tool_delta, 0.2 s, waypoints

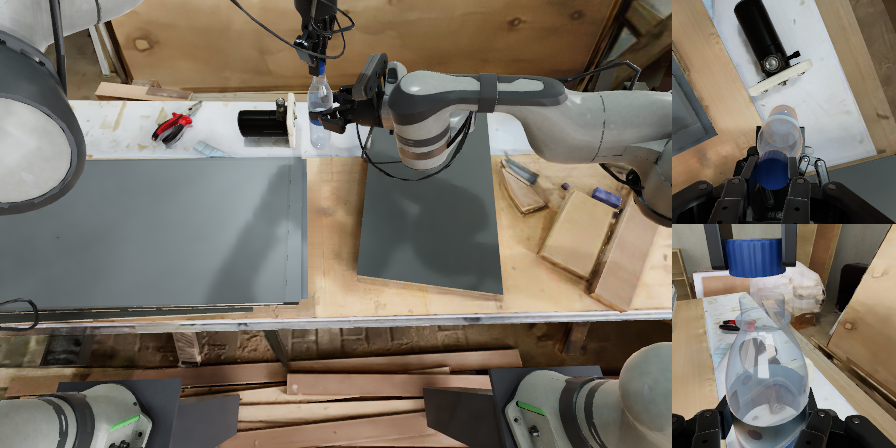R -24 572 584, -86 34 37, 40 0 92, 57. L -25 456 583, 0 100 0, 40 0 92, 29. Camera 702, 3 90 43, 100 -3 0

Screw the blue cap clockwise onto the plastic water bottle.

R496501501500500500486 L498502500500500500489
